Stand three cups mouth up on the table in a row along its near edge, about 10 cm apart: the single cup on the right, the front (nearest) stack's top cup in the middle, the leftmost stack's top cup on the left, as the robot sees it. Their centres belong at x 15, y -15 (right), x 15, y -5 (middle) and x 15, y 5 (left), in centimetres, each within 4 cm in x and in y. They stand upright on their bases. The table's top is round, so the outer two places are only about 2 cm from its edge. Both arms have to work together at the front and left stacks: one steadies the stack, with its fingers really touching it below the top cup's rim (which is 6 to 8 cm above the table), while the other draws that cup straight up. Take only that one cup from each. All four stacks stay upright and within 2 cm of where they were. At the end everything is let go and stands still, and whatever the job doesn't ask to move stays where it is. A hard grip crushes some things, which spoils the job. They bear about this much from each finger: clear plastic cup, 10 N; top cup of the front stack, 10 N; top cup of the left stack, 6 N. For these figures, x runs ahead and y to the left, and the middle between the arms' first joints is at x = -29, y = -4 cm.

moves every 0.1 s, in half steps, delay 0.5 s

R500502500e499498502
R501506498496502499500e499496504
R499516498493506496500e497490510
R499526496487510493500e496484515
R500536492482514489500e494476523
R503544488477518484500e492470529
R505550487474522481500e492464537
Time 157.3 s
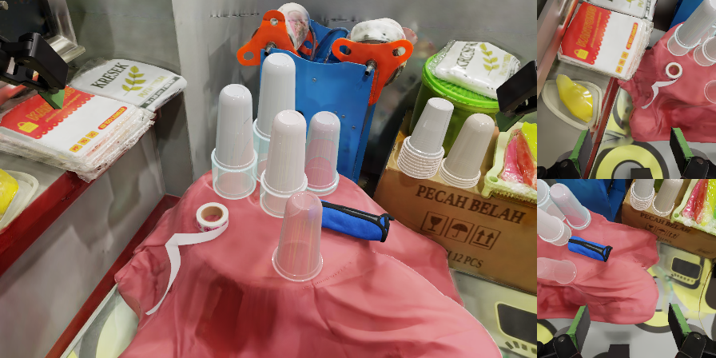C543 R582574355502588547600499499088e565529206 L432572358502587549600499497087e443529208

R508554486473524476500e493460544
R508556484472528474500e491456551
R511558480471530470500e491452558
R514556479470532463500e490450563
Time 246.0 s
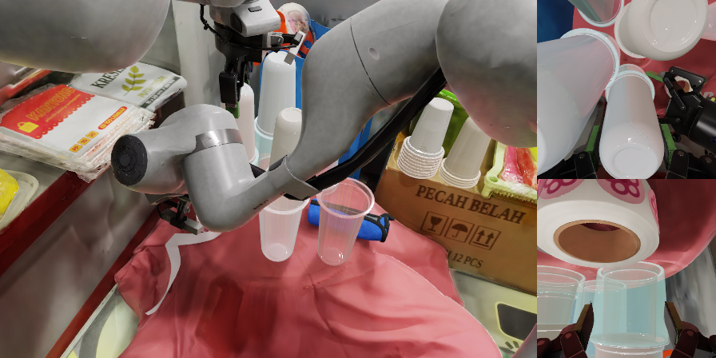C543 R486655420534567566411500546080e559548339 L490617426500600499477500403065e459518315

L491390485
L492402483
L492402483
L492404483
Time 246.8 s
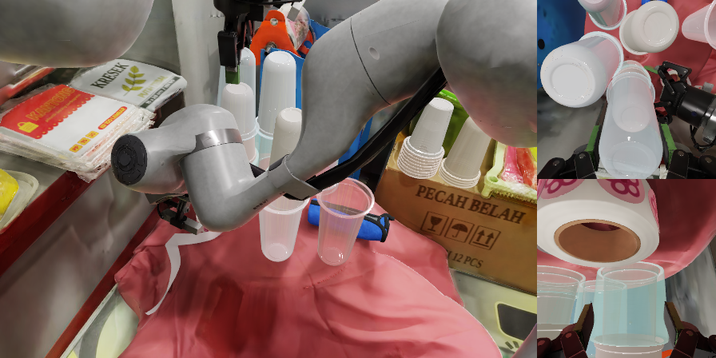C543 R486655420534567566411500546079e559548339 L491599427501600500477500403065e458516312

L489438487
L489450487
L488462489
L488468489
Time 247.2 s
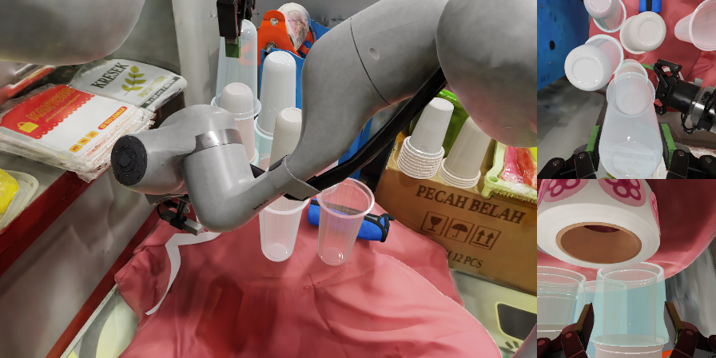C543 R486655420534567566411500546079e559548339 L491586426502600500477500403065e457515311

L488472489
L488474491
L488474491
L488474491
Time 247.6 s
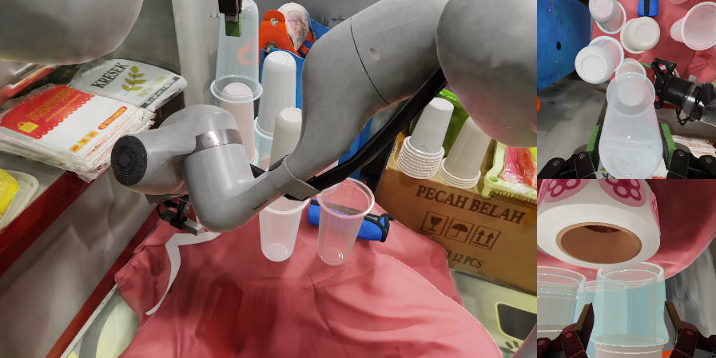C543 R486655420534567566411500546079e559548339 L492577426502600500476500403065e457515311

L488478491
L489484493
L489488493
L489492493
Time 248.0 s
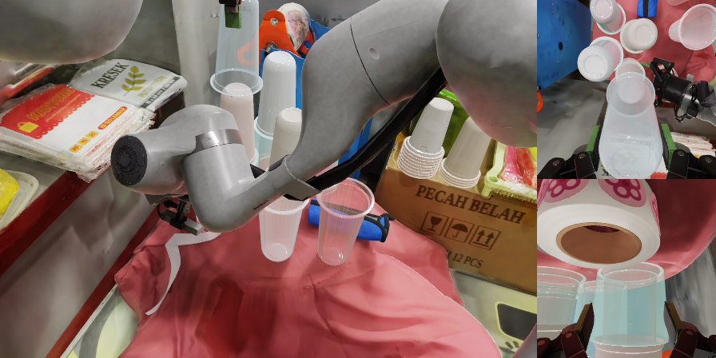C543 R486655420534567566411500546079e559548339 L492574426502600500476500403065e457515311

L487494493
L487496493500498506500
L487496495500498506500
L489496495
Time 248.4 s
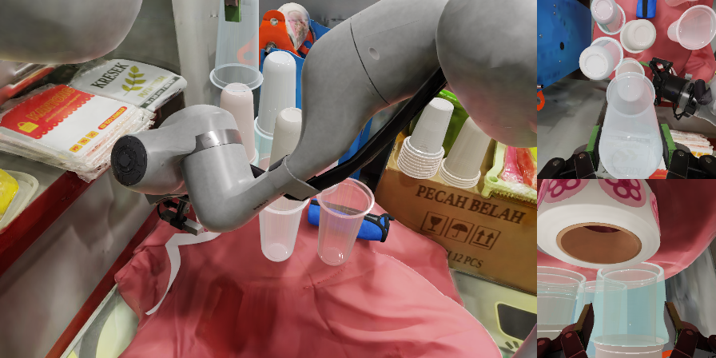C543 R486655420534567566411500546079e559548339 L492571425502600500476500403065e457515311

L489494495
L491494496
L495496497
L497496495
L499498496
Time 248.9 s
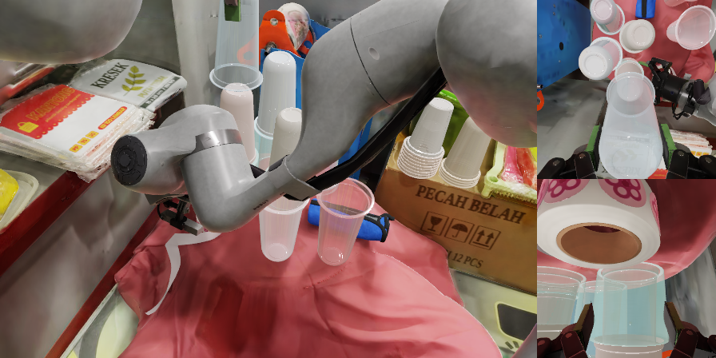C543 R486655420534567566411500546079e559548339 L491571425502600499476500403065e457515311

L499498496
hold
hold
L499504498
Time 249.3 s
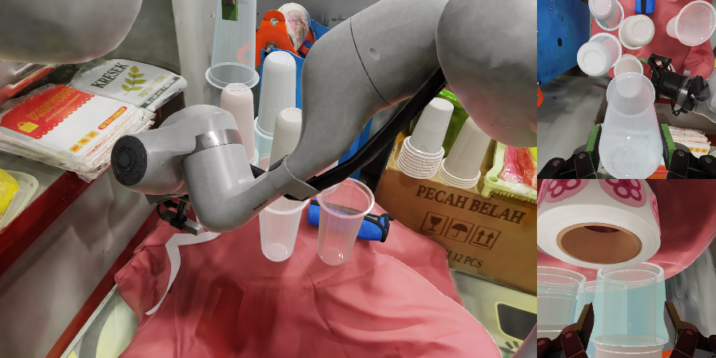C543 R486655420534567566411500546079e559548339 L490571425500600500476500403065e457515311

L499504498
L499504498
hold
hold
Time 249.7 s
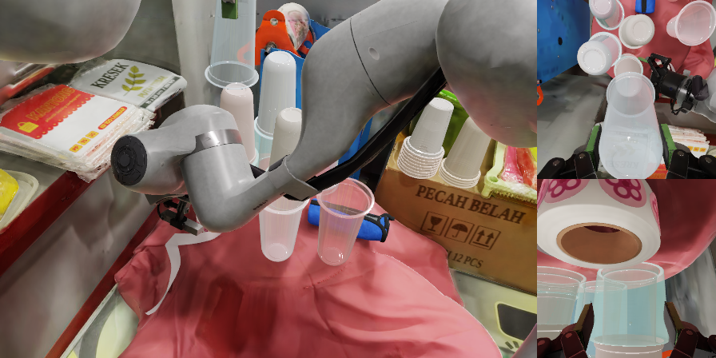C543 R486655420534567566411500546079e559548339 L490570425500600500477500403065e457515311

hold
hold
hold
hold
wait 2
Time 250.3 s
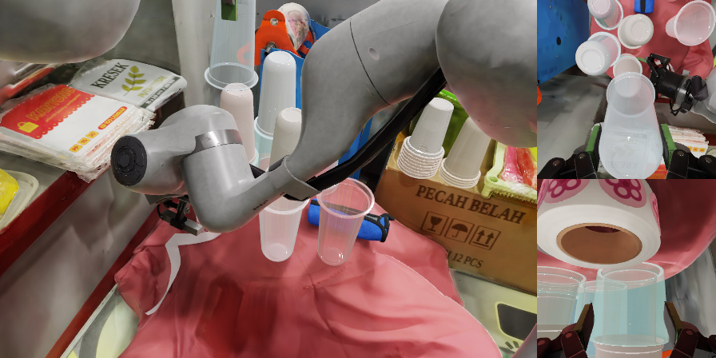C543 R486655420534567566411500546079e559548339 L490571424499600499477499403065e457515311

R499500502500500500508 L501502498
R499500502500500500508 L500502492
R494492490500500500508 L498502477
R487484480 L496502460
R478466457 L495502447
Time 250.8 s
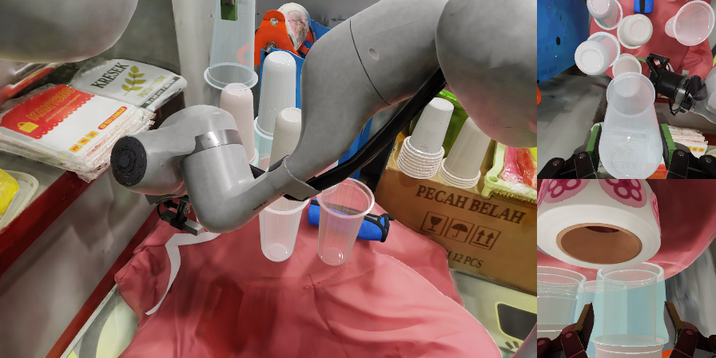C543 R486655420534567566411500546079e559548339 L490571424500600499477499403065e456514310

R469452436502500499500 L495502439
R475456436 L497502450
R489450423510502494500 L498504454
R504444414517504492500 L499504458
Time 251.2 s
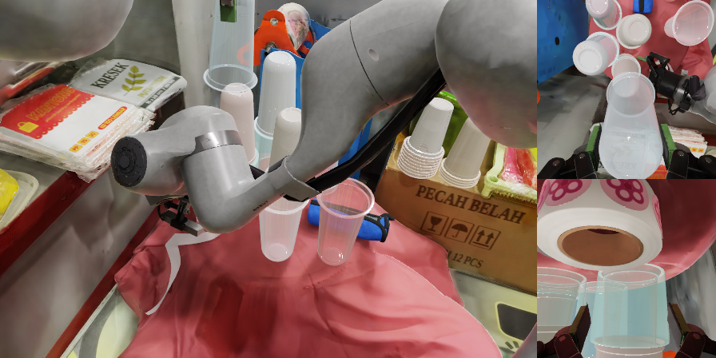C543 R486655420534567566411500546087e559548340 L490571423500600499477499403065e456513309

R512436406521504489500 L500506459
R516428399526504488500 L500508459501498496500
R519424397528504487500 L502508459
R523422396530504487500 L502506459502500492500
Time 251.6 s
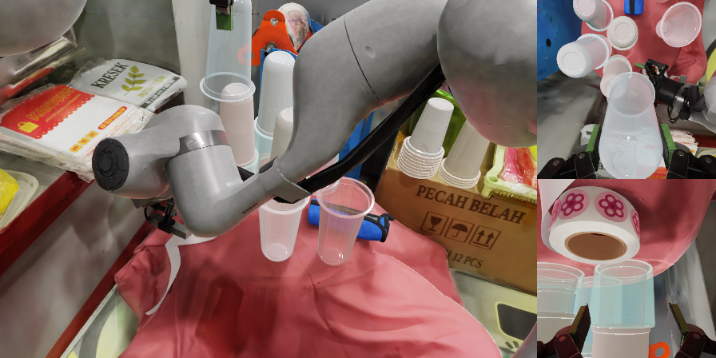C543 R480651414533566567410500544087e557547338 L488571415500600499477499403065e453509301

R525438422521504489500 L504504470502500494500
R527438422523504492500 L508504471501500490500
R529436423525504492500 L510506470502500486500
R529430413529504491500 L512510468500502484500
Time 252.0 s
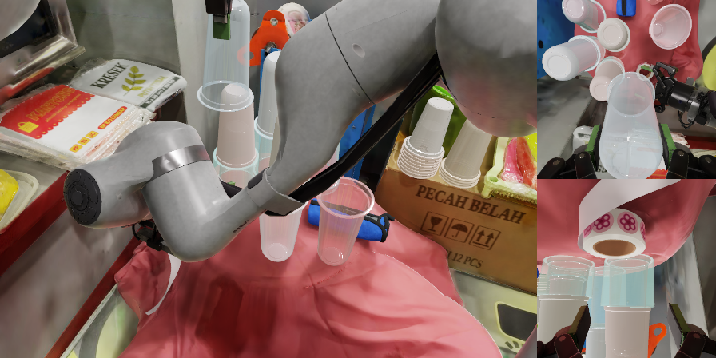C543 R479645404536558573410501544087e554543336 L488572410500600499477499403065e451507296

R527444429522504493500 L515506473500502484500
R528434431528502497500 L516508469499502479500
R536424435534500503500 L519510468499504473500
R540428442532500502500 L518508472499504473500
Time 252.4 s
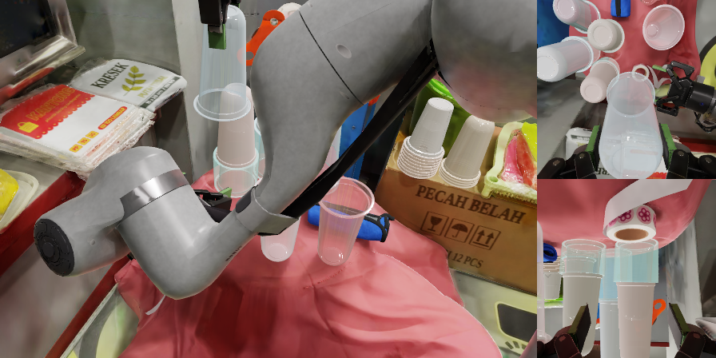C543 R478638394539547579410501544087e549537331 L487574406501600500477500403065e449505291

R545420446537498508500 L514514469500504469500
R548412451542496513500 L513516466501506465500
R551406462547494518500 L515520465500506459500
R554404469550490521500 L514522462501506457500
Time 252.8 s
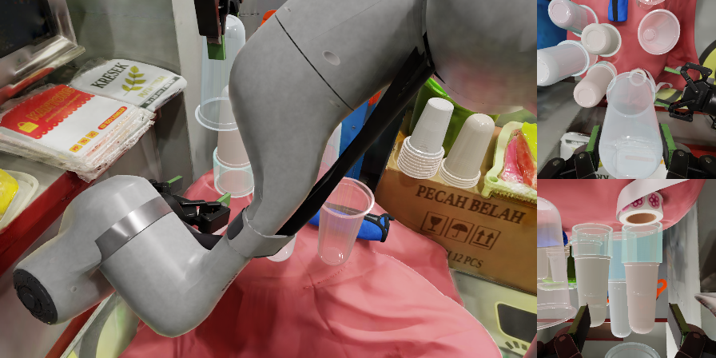C543 R479631385540536584410498544087e545533327 L487576401505600500477501403065e447504287

R555404479552488524500 L514520462501506455500
R555410488549486525500 L515518465501506455500
R548430492537488518500e516440422 L515508475503504466500
R545438495531488516500 L513502483504502470500
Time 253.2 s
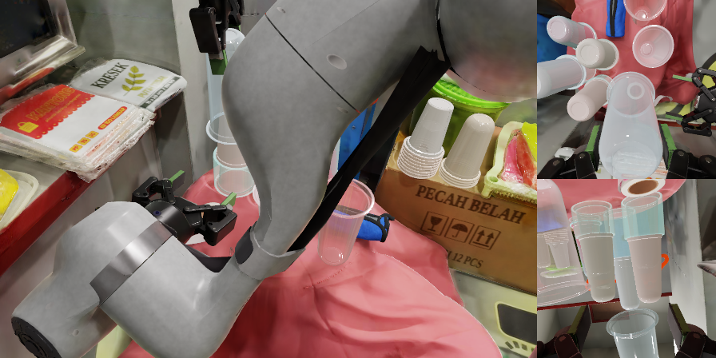C543 R482621378538521590411484542087e544527321 L489580396518598499475504403065e444503281

R539444494529490514500 L516496488503502472500
R535448495527490513500 L517494492503502474500
R533454494524490510500 L514492495502502476500
R530464495518492509500 L513488499503502480500
